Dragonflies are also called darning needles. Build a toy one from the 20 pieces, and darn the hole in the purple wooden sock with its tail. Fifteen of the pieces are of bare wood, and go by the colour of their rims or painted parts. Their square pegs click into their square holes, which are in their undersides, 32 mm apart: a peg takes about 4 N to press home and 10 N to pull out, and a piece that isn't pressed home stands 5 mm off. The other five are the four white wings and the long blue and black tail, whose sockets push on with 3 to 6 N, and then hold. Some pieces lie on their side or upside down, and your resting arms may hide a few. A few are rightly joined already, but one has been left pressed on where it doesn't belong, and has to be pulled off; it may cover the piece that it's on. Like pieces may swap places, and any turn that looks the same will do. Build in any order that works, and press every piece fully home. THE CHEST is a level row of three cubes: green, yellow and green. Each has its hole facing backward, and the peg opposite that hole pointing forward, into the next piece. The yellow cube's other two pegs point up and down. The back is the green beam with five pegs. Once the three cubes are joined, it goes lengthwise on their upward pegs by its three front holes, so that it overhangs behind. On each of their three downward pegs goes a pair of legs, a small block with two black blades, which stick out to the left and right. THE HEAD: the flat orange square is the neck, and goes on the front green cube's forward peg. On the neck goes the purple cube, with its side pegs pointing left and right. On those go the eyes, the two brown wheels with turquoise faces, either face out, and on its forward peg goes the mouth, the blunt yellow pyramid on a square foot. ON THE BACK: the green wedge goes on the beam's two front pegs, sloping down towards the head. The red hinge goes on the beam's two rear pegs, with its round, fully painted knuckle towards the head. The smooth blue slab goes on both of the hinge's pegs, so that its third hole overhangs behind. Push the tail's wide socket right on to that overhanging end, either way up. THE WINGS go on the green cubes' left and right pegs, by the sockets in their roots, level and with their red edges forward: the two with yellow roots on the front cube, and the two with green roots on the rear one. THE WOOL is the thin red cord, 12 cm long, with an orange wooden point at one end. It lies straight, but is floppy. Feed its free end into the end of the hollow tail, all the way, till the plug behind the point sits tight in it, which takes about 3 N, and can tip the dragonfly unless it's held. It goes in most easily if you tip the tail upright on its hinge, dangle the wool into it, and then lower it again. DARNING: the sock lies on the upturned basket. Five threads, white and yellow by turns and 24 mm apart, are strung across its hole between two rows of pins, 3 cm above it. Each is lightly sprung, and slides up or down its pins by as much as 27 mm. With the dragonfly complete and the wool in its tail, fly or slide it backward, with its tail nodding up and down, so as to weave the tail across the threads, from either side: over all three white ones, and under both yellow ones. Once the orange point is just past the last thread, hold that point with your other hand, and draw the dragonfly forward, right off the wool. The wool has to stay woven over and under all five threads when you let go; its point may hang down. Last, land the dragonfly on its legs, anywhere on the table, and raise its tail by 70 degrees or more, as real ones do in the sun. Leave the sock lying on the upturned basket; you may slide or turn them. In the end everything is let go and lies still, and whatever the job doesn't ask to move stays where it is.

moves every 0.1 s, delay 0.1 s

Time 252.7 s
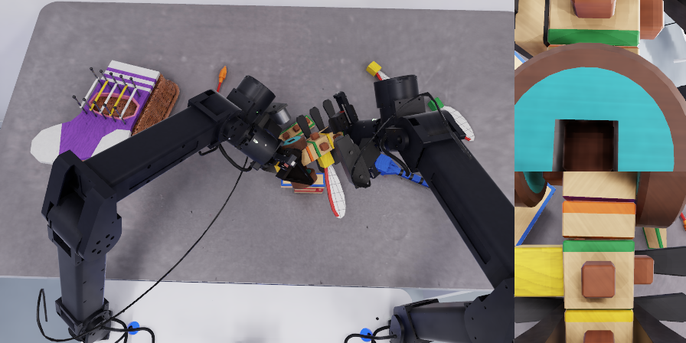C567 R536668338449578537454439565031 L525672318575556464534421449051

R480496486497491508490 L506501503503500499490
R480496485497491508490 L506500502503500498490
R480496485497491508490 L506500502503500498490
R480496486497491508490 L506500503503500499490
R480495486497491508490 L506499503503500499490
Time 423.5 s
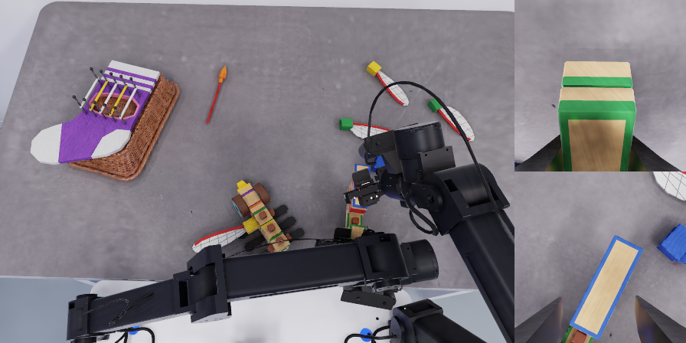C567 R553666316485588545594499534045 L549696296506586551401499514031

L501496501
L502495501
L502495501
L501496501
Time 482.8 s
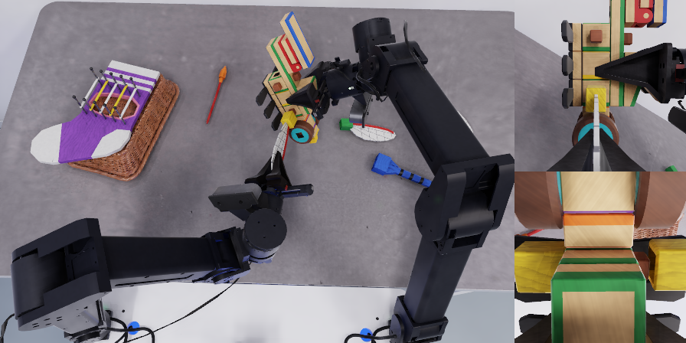C567 R517663361420560512466473410031 L511661328523511597579441488003

L501502504
L501503503
L500501502
hold
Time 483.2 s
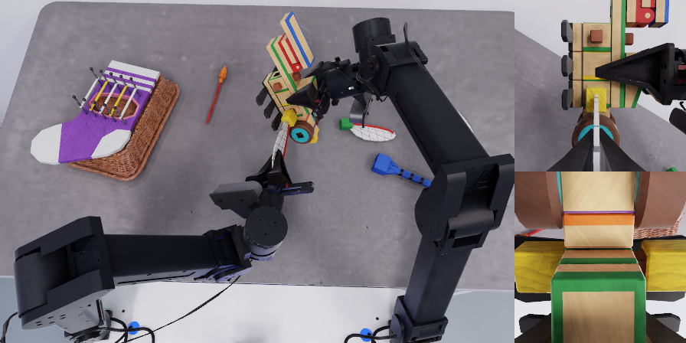C567 R518663362420560512466473410031 L512661329523511597579441488003

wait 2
R498500497499499500490 L501501503500501500498
R496499495498499501490 L502502505
R496498494 L503503504499502501498
R495497492497498502490 L502503503
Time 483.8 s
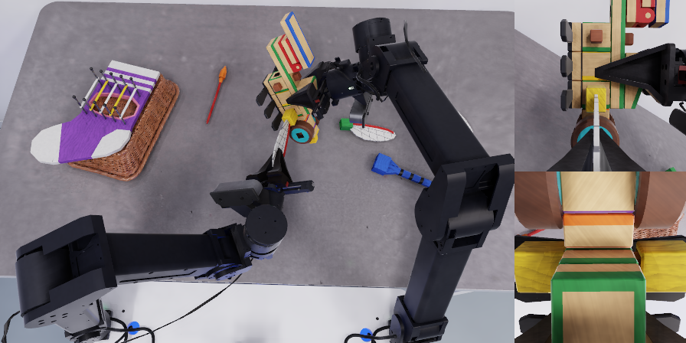C567 R518663362421560512466473410031 L512662330523511597579440488003

R493497489496497503490 L502504502
R492496489496497503490 L501503502
R490495486495497504490 L501504502
R489494484493496505490 L501505503499502502498
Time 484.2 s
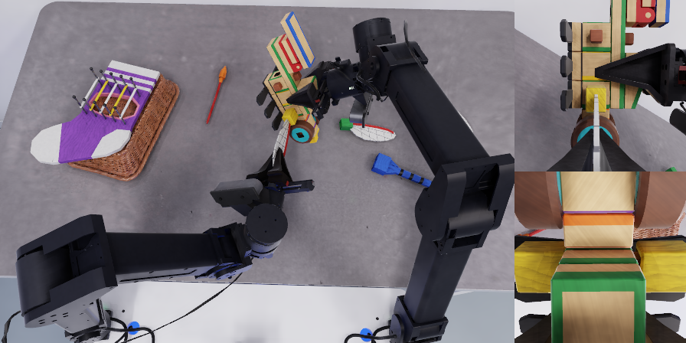C567 R518663362421560512466473410031 L512662330523511597579440488003

R490493484493496505490 L501505503
R489492482493496506490 L501505503
R488491483493496506490 L500506502499501503498
R487491482493496506490 L500506503499501503498
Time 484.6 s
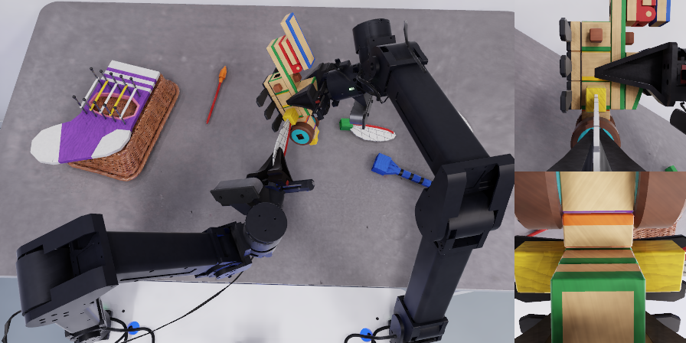C567 R518664361420559511466471410031 L512662330524511596579440487003

R486490480492495507490 L500506503499501503498
R485489478490495508490 L500507503498501503498
R484488477490494508490 L500507503498501503498
R483487475489494509490 L500508504498501503498
R481486472488494510490 L500509504498501504498
R481487471488493510490 L499509504498501504498
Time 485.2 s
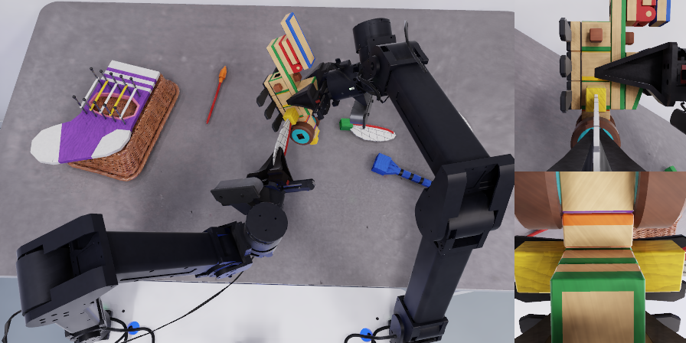C567 R518663361420560511466471410031 L512662330524511596579440487003

R480485469487493511490 L499510505498501504498
R478483467486492512490 L499510505498501504498
R478483467485492512490 L499511505498501504498
R477482464484492512490 L499511506498501505498
R500500500500500500490 L500500500500500500498
hold
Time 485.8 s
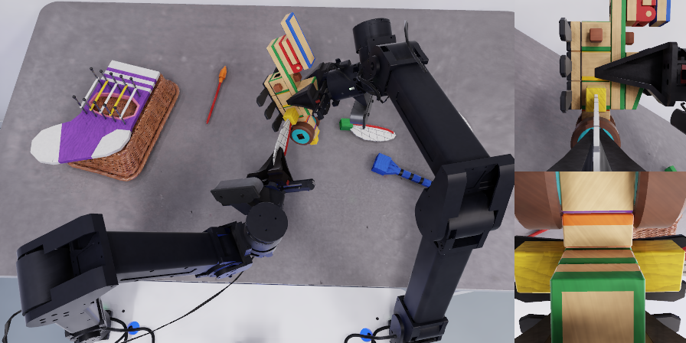C567 R518663361421560511466471410031 L512662330524511596579440487003

R498499498
R497499496
R497499496 L500501501500500501523
R497499496 L500501501500500500523
R497499497 L500501500500500500516
R498499498
hold
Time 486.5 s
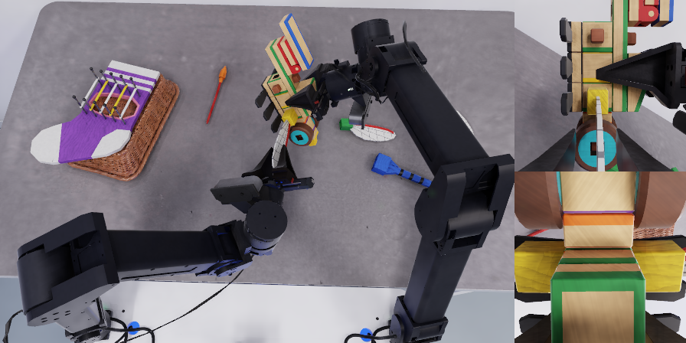C567 R517663360420560510467470410031 L512662331523511597579440488024

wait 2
L498499490
L496499482
L494496474
L492495471
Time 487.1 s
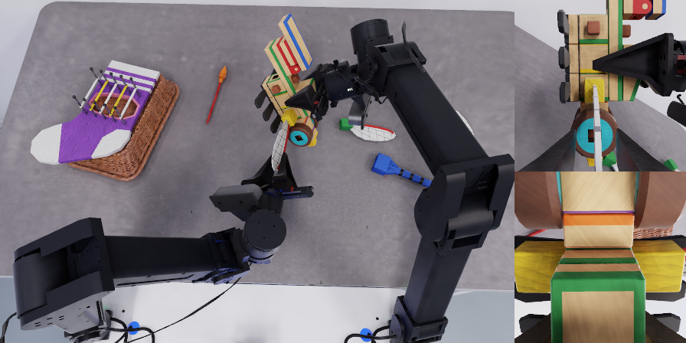C567 R517663360420560510467470411031 L512662325525511596579440486024

L492496474
L492496478
L486498488497500503500
L481500496495501505500
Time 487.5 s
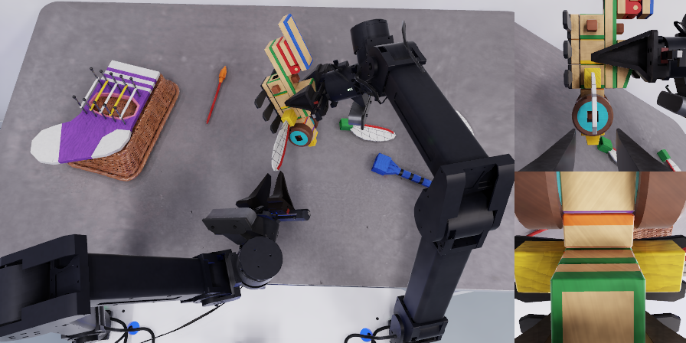C567 R517663360420560510467470411031 L508661316526513596580441486024

R503504495500500496490 L471503500491504509500
R505508491499500492490 L463505500487506513500
R510517483498500485490 L453506499483508516500
R514525477498500479490 L447510498481510519500
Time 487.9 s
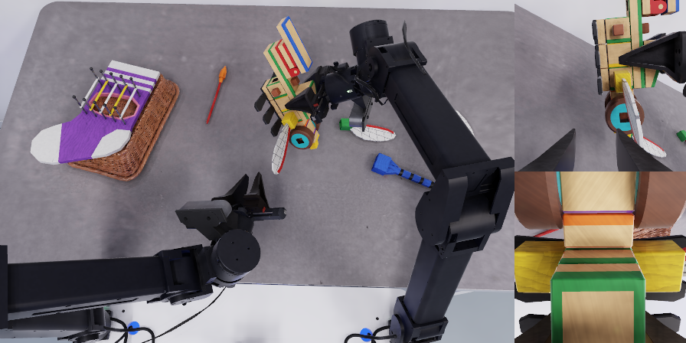C567 R517665357425565508465471411031 L496660316529529591586450488024

R518531470497500474490 L444512497480511521500
R520533467497500470490 L444512496479512522500
R522535466497500468490 L445510495479512521500
R524535466497500468490 L445508494480512520500
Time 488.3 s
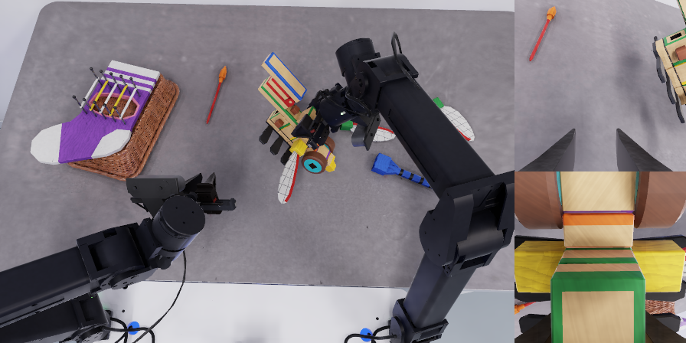C567 R522676342453588503458481411031 L471664317528561574595471488024

R525534467497501468490 L444508493480513520500
R526533467497501467490 L445507493480514520500
R525531471498501470490 L452506493483513518500
R524529474498501473490 L459504493485512515500
